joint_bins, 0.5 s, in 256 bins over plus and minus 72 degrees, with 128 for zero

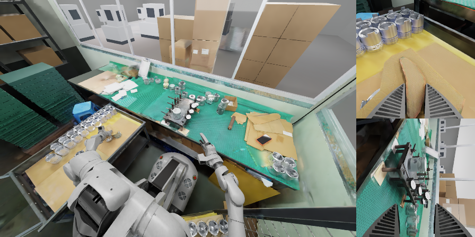R joints -112 -57 18 -121 -30 27 19, 519 -161 428, 70 66 -26, 19 18 96, 66. L joints 109 20 -54 -91 -34 43 4, 270 816 130, 46 58 -67, 78 -62 0, 34. Camera 65 -213 1157, 56 32 -76, 49 -87 0

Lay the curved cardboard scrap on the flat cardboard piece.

128 128 128 128 128 128 128 141 128 128 128 128 128 128 128 125
